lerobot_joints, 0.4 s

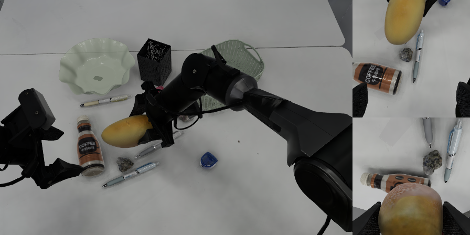R joints 36 121 -93 40 54 82, 325 68 138, -6 59 -80, -92 -34 -18, 54. L joints -3 67 -45 -34 57 66, 238 195 202, 26 -48 -84, -81 -58 8, 85. Camera 22 -14 695, 51 0 -86, 1 -100 0
{"right_j1.pos": 35.7, "right_j2.pos": 120.8, "right_j3.pos": -93.2, "right_j4.pos": 39.8, "right_j5.pos": 54.1, "right_j6.pos": 82.2, "right_grip.pos": 55, "left_j1.pos": -3.4, "left_j2.pos": 66.9, "left_j3.pos": -45.3, "left_j4.pos": -33.7, "left_j5.pos": 56.7, "left_j6.pos": 66.2, "left_grip.pos": 87}

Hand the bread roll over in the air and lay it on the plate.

{"right_j1.pos": 36.3, "right_j2.pos": 121.3, "right_j3.pos": -94.4, "right_j4.pos": 39.1, "right_j5.pos": 53.3, "right_j6.pos": 83.5, "right_grip.pos": 42, "left_j1.pos": -5.0, "left_j2.pos": 77.7, "left_j3.pos": -50.5, "left_j4.pos": -41.1, "left_j5.pos": 54.4, "left_j6.pos": 80.9, "left_grip.pos": 86}
